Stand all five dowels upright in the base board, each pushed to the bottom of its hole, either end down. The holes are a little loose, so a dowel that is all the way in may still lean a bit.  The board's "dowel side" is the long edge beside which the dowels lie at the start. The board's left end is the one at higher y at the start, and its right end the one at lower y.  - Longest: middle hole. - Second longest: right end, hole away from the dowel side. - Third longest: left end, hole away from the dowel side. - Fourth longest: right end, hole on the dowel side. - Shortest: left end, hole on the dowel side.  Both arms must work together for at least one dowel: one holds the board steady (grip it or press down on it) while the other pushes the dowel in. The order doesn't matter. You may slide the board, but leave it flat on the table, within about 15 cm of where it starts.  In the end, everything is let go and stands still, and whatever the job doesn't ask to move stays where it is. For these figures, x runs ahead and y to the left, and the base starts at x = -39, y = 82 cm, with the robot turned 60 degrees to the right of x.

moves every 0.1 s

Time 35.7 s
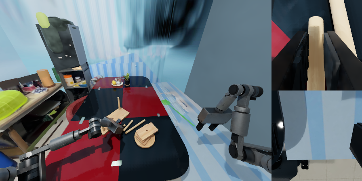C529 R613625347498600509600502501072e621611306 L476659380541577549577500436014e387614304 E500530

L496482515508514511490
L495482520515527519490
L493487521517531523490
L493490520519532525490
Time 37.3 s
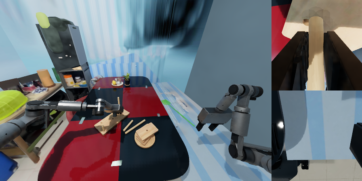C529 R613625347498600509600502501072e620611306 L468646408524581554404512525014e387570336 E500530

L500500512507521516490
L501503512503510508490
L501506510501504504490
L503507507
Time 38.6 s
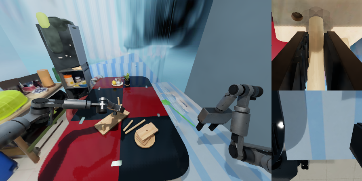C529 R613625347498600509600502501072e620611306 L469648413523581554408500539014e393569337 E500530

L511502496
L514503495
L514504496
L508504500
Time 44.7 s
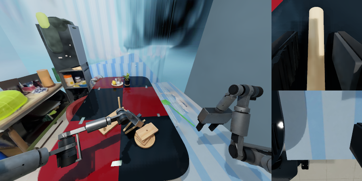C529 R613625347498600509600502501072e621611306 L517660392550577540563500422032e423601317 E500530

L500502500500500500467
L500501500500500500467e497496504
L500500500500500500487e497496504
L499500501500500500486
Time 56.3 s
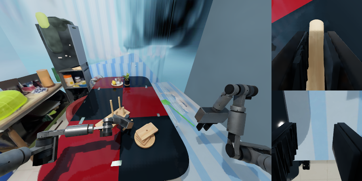C529 R607625349499600509600501501023e615611307 L491654389538572558582503443014e395600320 E500530

R445504514500500500465 L476460497508519516490
R437505516502497501489 L473465499512527522490
R434507517504496502500 L474474499515534526490
R435509517507494503500 L472479498515535527490
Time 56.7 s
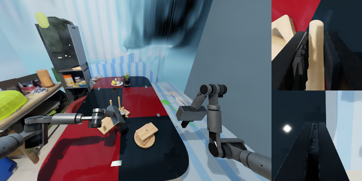C529 R580628357496599514600503505000e598612309 L480641388538575555541539418014e382585328 E500530

R435509516509491505500e470506488 L470482499515535527490e472464508
R435510515511490506500e475508485 L469485499515536526490e472467503
R436511514512489505500 L468488498515536526490
R436512513512489505500 L466492499515536526490
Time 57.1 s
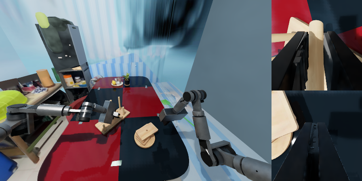C530 R552632365485594531597508521000e586615302 L467636387537578550472561426014e370570330 E500530

R436512513512489506500 L466494499515536525490
R436512512511489506500 L466497498515537524490
R437513512511489505500e497504493 L466501498514537524490
R437513512512489505500e502503498 L466504499514537524490e479481490
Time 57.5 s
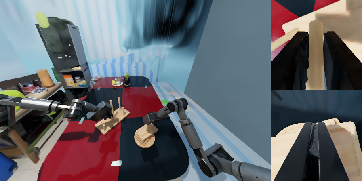C530 R523637371470585544591511539000e581617296 L453635385536581546418551475014e360556328 E500530

R438513512512489505500 L468506499514538523490e481486489
R437512512512489505500 L471509498513539522490
R437512512513489505500e497498504 L471511499514539522490
R437513511513488506500e500496509 L473514500513537521490
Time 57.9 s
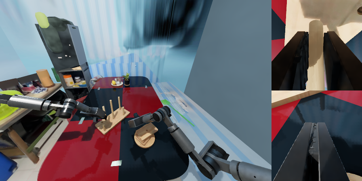C529 R494642377455571554582510556000e579617296 L441640384536584542410519540014e354550324 E500530

R438513512514488506500 L474517500512536520490
R439514513514488506500 L482516503508523512490e495502496
R438516513514487506500 L489515504503509505490e497509498
R447517512511491504500e480481518 L497513503501503502490
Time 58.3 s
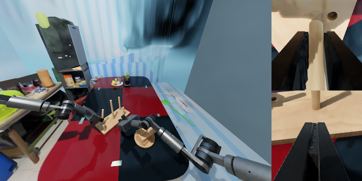C529 R468648384439554558570503571000e573613299 L435646385534585540424500565014e353549323 E500530

R454518512507494502500e473475519 L503509504
R471515510504497501500 L503505502
R485513506
R494509502
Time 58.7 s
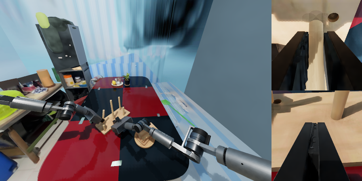C529 R457655388436550559568501574000e565606304 L435648386534585540425500566014e354551324 E500530

R500507500
R500504499
R501505499
R501504499
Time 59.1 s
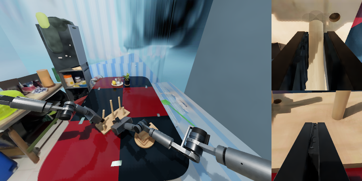C529 R457655388435548559568501574000e564605304 L435648386534585540425500566014e354551324 E500530

R501503499
R501502500
hold
hold
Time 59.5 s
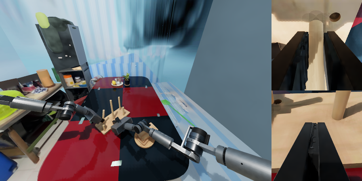C529 R457655388435548559568501574000e564605304 L435648386534585540425500566014e354551324 E500530

hold
L494501503
L489502505
L488503507
L488505507
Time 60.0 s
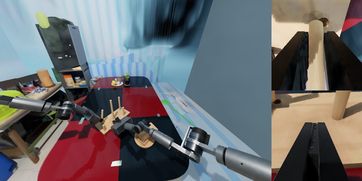C529 R457655388435548559568501574000e564605304 L432649388534585540425500566014e354550324 E500530

L494505505
L500505504
L502504503
L503504502
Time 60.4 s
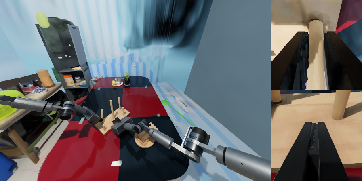C529 R457655388435548559568501574000e564605304 L431651390534585540424499566014e354551324 E500530

L502505502
L501506501
L500503500
hold
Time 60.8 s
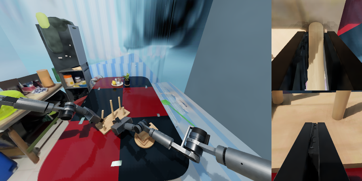C529 R457655388435548559568501574000e564605304 L431653391534585540424500565014e355552325 E500530

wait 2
L500502499501500498490
L499504499502500497490
L497505497506500495490
L497504496509500492490
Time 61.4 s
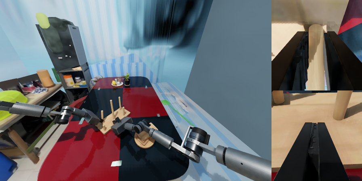C529 R457655389435548559568500574000e564605304 L431653391540579546424500566014e351557320 E500530

L494507494509500492490
L494506494508500493490
L495506495503500496490
L497504498
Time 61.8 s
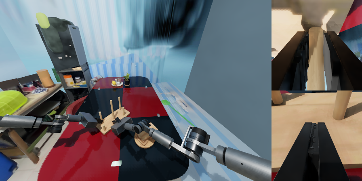C529 R457655388435548559568500574000e564605304 L430654390547570553425500566014e344567311 E500530

hold
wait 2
R500500500 L499501499500500500528
R500498499 L499500499500500500528
R501493498 L494496493500500501512
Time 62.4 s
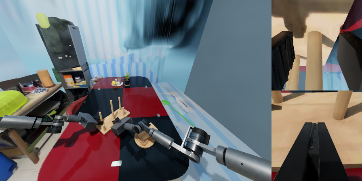C529 R457655387435549559567500574000e565606303 L430654389547571553425500566041e342566310 E500530

R502488498 L489492487
R510478492 L477481475500500500530
R517469485 L467471464500499500530
R530469475500500500540 L466472465500499500506
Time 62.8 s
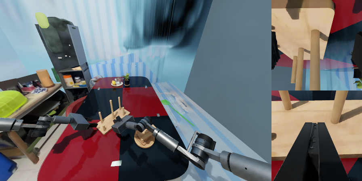C529 R462645381435550558567500575011e572612300 L420645377547571553425500566072e334558300 E500530

R540469465500500500540 L469475467
R534480471500500501528e536519489 L479482477
R523489481500500501510e528509499 L487489488
R513496492 L495494494
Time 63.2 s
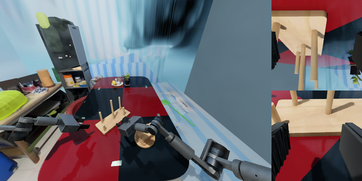C529 R475637371435549558567500574050e585620295 L412637369546571553424500566072e328548290 E500530

R503499499 L498499498
hold
hold
hold
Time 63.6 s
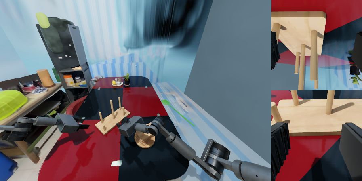C529 R475637371435549558567500574050e585620295 L411637368546571553424500566072e328547290 E500530

hold
hold
hold
hold
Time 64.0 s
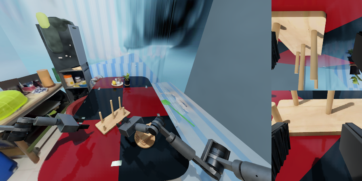C529 R475637371435549558567500574050e585620295 L411637369546571553424500566072e328547290 E500530

hold
hold
hold
hold
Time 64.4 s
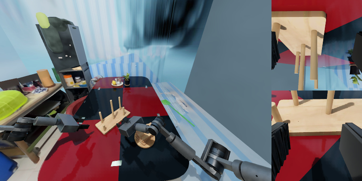C529 R475637371435549558567500574050e585620295 L411637369546571553424500566072e328547290 E500530

hold
hold
hold
hold
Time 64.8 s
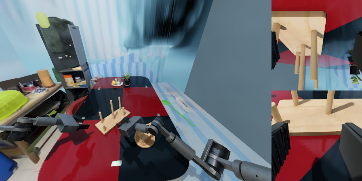C529 R475637371435549558567500574050e585620295 L411637368546571553424500566072e328547290 E500530

done
